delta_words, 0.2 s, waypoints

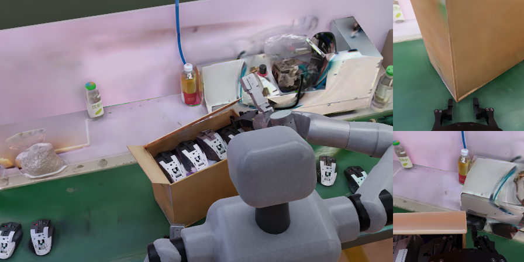R 131 1199 1076, -42 59 69, 85 0 52, 27. L -54 1427 783, 1 37 93, 100 0 -2, 37. Camera 1440, 0 76 65, 100 0 0

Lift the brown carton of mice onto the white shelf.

R left 1 down 3 away 1 tipaway 0 close 5 L right 1 down 3 tipaway 0 close 1
